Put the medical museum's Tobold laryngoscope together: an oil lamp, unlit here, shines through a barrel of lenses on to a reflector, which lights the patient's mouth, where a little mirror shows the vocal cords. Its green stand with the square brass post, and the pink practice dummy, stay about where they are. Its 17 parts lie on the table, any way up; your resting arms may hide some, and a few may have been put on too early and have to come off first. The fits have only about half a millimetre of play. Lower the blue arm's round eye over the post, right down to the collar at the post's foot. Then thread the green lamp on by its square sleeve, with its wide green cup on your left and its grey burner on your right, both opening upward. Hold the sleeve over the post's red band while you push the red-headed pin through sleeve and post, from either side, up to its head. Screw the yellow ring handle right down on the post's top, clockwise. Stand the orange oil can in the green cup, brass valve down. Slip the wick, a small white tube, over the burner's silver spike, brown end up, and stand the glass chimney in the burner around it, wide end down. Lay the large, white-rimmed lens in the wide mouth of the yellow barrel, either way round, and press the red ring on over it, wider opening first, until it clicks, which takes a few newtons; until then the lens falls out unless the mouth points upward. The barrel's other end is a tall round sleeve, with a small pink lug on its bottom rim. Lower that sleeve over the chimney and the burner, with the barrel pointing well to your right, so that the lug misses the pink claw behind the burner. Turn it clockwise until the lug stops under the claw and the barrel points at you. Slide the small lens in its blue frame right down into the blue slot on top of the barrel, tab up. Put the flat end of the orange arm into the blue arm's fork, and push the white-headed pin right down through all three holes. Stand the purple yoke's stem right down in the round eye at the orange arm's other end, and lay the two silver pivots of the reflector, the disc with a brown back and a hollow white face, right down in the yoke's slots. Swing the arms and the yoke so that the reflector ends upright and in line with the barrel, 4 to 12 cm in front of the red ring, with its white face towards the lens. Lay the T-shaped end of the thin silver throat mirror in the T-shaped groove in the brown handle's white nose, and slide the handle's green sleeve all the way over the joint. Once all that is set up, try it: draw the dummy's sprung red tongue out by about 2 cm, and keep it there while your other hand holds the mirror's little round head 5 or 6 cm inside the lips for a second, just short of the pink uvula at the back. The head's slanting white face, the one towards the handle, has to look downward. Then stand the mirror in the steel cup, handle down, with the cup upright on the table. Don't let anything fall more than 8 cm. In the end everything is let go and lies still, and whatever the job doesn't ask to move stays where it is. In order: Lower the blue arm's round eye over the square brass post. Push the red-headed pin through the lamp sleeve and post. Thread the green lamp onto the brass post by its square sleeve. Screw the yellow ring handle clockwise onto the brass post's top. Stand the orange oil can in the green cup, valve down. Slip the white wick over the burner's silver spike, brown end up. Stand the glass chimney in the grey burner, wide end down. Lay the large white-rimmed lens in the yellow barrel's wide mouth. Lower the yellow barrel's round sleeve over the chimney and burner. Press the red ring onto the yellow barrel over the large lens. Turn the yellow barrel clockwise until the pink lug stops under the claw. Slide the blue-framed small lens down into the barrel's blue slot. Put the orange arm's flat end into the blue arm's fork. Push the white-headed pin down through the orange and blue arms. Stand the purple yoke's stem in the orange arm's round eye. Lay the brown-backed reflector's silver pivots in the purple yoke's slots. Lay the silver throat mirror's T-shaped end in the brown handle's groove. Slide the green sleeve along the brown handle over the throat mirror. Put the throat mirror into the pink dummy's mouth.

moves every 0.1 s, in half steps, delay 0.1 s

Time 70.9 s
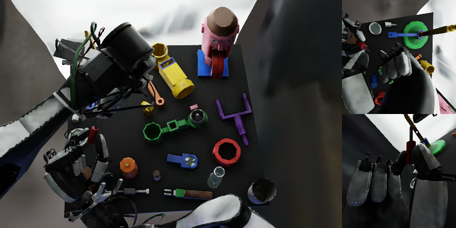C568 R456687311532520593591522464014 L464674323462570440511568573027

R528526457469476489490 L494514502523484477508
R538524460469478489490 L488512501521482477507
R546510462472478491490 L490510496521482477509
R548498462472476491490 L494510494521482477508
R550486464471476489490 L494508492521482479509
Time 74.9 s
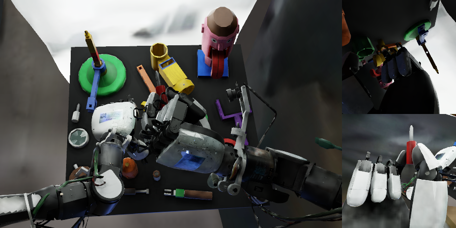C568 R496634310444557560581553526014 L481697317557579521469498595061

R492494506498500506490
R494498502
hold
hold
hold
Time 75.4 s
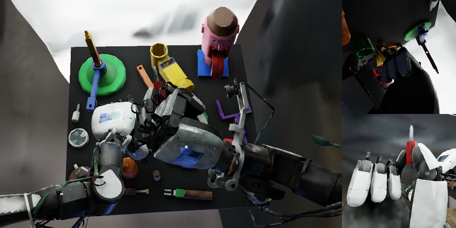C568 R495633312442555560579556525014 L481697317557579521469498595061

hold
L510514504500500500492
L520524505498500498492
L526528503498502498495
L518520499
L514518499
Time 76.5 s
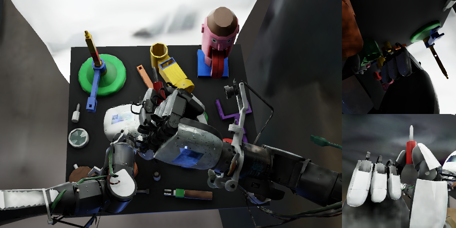C568 R495633311442555560579556525014 L487703319558579520469499595059

L508514502
L508512502
L504508500500500500460
L500504500500500500460
L498504500500500502460
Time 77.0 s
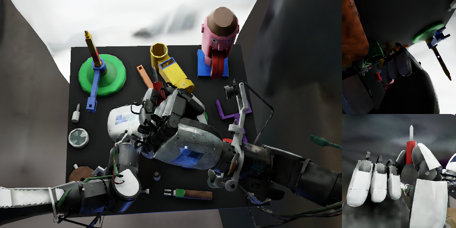C568 R495633311442555560579556525014 L489705319559578520469498595044

L498504500500498502462
L498502500500498500462
L500502500498500500462
hold
hold
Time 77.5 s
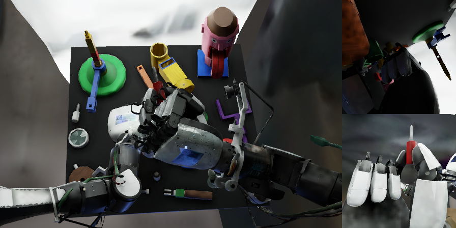C568 R495633311442555560579556525014 L489705320559578521468498595042

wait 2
L498472500
L496442500
L498424502
L500414506506498496490
L500444506506498496490
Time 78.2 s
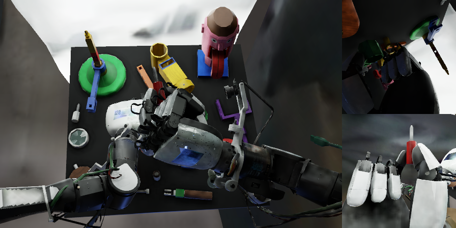C568 R495633311442555560579556525014 L488697319557580519469500595042

L500474506
L500492502
L502494502
L502492502
L502492502
L502494502
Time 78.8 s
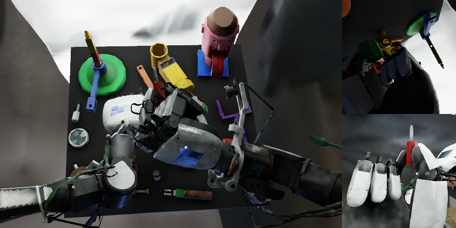C568 R495633311442555560579556525014 L488693319557579520468499595042

L502496502
hold
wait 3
R483504525508500496490 L476514493490498498490
R466510548516502493490 L451528488482496497490
R453514560520502493490 L431536485476492497490
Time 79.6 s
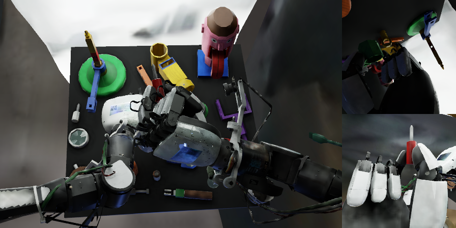C568 R495633313442554561579555526014 L488693319558579519469500595042

R459510534510498496490 L446524492486494501490
R453510530510498500490 L444518491486492499490
R448508538518500501490 L439518485482492495490
R438516549518502503490 L427522479478490493490
R451516526508500502490 L444514491486492499490
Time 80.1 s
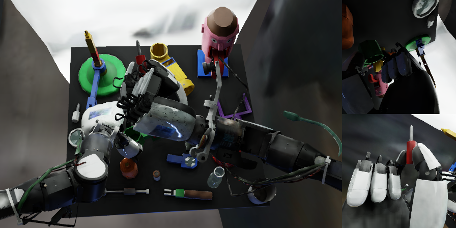C568 R486636327447545572583547531014 L475699314562578507465519592042

R449518522506500502490 L442504491488492497490
R446516535514504501490 L437498487486490491490
R438526549514506499490 L423498481483486487490
R451522526 L440498491490488494490
R447522518506504500490 L440486499494490494490
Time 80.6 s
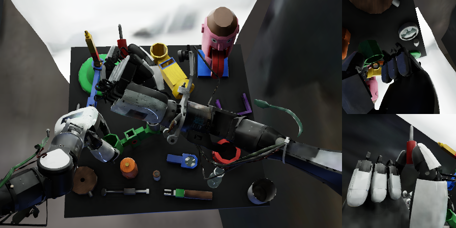C568 R477640338452537579585543531014 L462701311566575503460533586042

R441524527512508499490 L440474501496490490490
R432534535512510499490 L428466501495486488490
R447526516506504500490 L444476505498488494490
R440528507506504500490 L448470510504490496490
R434530511514510497490 L449460516506492496490
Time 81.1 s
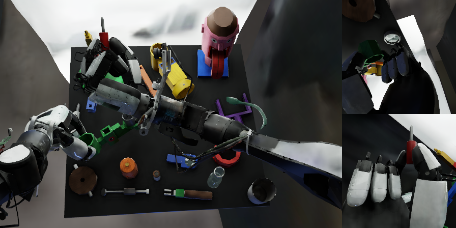C568 R468646345459531586587540528014 L451696310570571504456539581042

R425542517514514497490 L443452519506492494490
R440532503506506500490 L459466514506492496490
R459516490 L455464522508492500490
R481500489 L451458526510496504490
R494496496 L453450532514496501490
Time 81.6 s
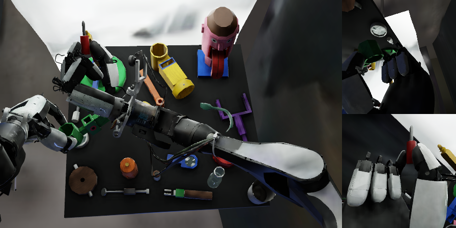C568 R456652347465523591590536525014 L440687314571570510454535582042

L448450536514494507490
L448450538514496509490
L454452540514496507490
L456452542514498509490
L458452544515498511490
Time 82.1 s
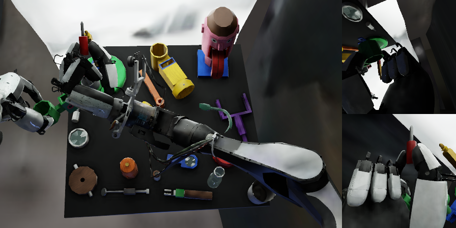C568 R456651347465523591590536525014 L429676323564574519451520585042

L466452546514498509490
L470452547514502507490
L474452551514504505490
L478452553514504503490
L487452559516508499490
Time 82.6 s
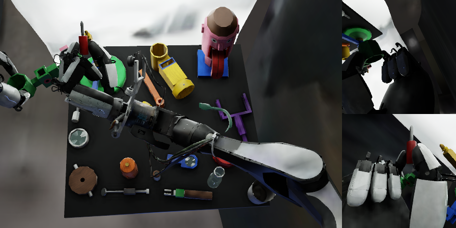C568 R456651347465523591590536525014 L419664334556578527451505587042

L495450562518510493490
L499452562518510493490
L505456566518512491490
L513460571516516491490
L519462571516516489490
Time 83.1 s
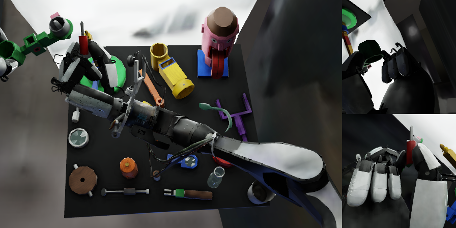C568 R456651347465523591590536525014 L416655346560574532457495590042

L539468568508516494490
L555476566500518502490
L556480553498516502490
L574482541494520506490
L575486531491522512490
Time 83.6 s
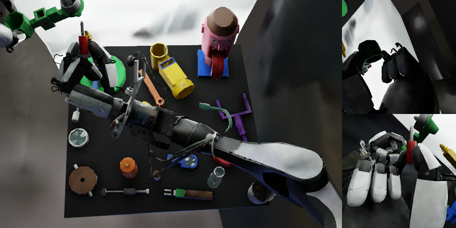C568 R456651347465523591590536525014 L421650360562574525471492595042

L567486523492518506490
L563484515494518504490
L552488508492518508490
L546488504492514508490
L542488504496512504490
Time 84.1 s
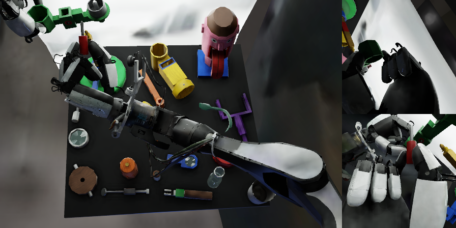C568 R456651347465523591590536525014 L433648363557581511486497599042

L532490505498510502490
L522498503498508502490
L516506503498506502490
L518508501498506502490
L518510501498506502490
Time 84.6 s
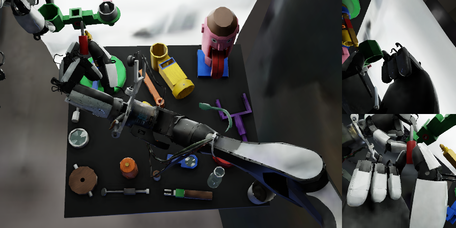C568 R456651347465523591590536525014 L438648364555584505492499600042

L518508501498506502490
L516506501
L512504501
L508502502
L506500502
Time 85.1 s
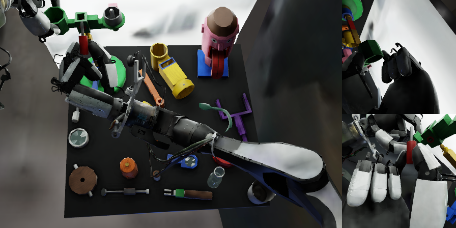C568 R456651347465523591590536525014 L440650363553585502495501600042

L506498502
L506498502
L504498502
hold
hold
hold
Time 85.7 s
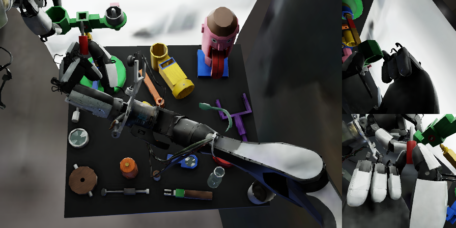C568 R456651347465523591590536525014 L441649364554584502495500600042

hold
L498506498
L494510496502500502490
L490512496
L492516496
L492516498
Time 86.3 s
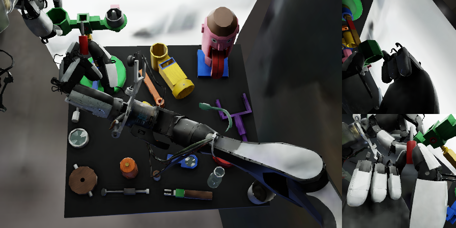C568 R456651347465523591590536525014 L440651364553585503496499600042

L496512498
L498504498
hold
hold
L496500500
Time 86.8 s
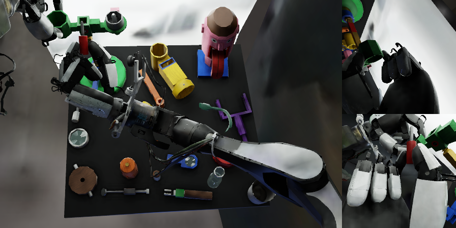C568 R456651347465523591590536525014 L440653363553585503495499600042

L496500500
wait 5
L500506500
L500510500
L500514500
L500514498
L500510498
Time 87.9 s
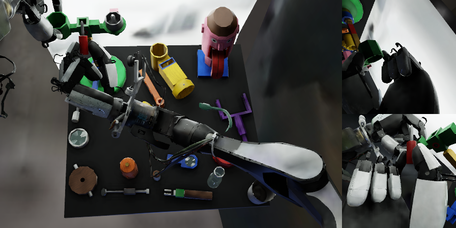C568 R456651347465523591590536525014 L440654364553585503495499600042

L500506500
L500504500
L500504498
L500504498
L500504500
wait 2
L498504498
L498504498
hold
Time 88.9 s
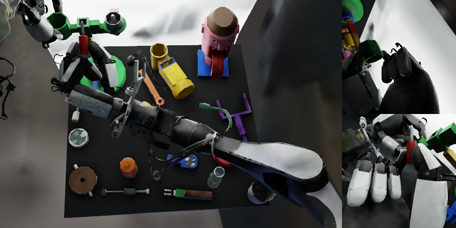C568 R456651347465523591590536525014 L440654364554584504495499600042

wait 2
L500500500
L502500498
L500506500
L498510500
L498510500
L500506500
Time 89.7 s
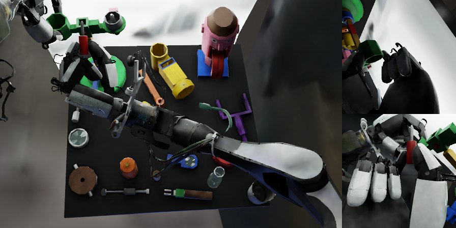C568 R456651347465523591590536525014 L439655363555583504494499600042

L502504500
L504504500
L504504500
L506502500
L506502500
L504502500
hold
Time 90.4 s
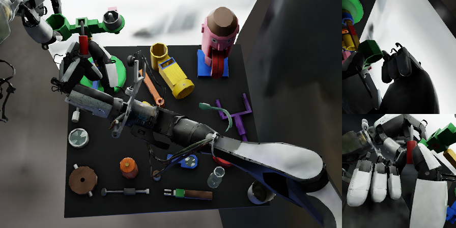C568 R456651347465523591590536525014 L439656364554584504494499600042

hold
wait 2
L508490500500500506490
L512480497501502512490
L514474497501504516490
L510470498501502514490
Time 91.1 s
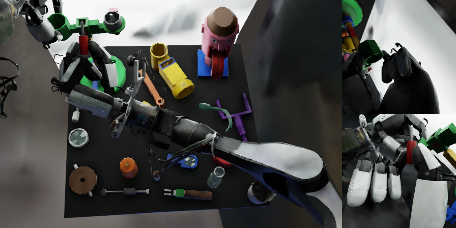C568 R456651347465523591590536525014 L440655363547588503495499600042

L504476502
L500488502
L496494502502496496490
L496492502502496494490
L496490502
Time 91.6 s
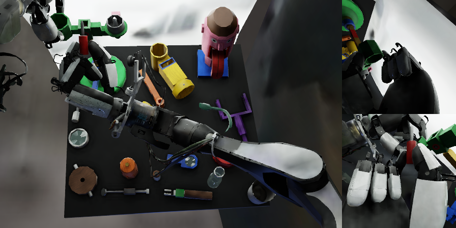C568 R456651347465523591590536525014 L440654363542591502496500600042

L496490502
L496490502
L496490502
L498492502
L498494502
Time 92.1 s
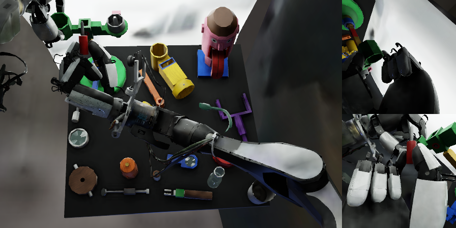C568 R456651347465523591590536525014 L441653363543590502496500600042

L498496500
hold
hold
hold
hold
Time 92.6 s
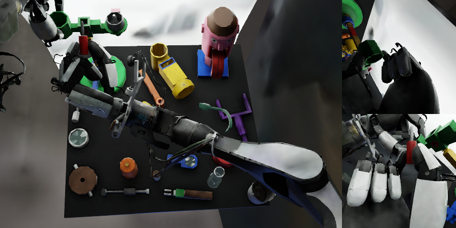C568 R456651347465523591590536525014 L441653363544590503496499600042

hold
L496498500502498502490
L494498500
L496502500
L498508500
L500508500
L502504498
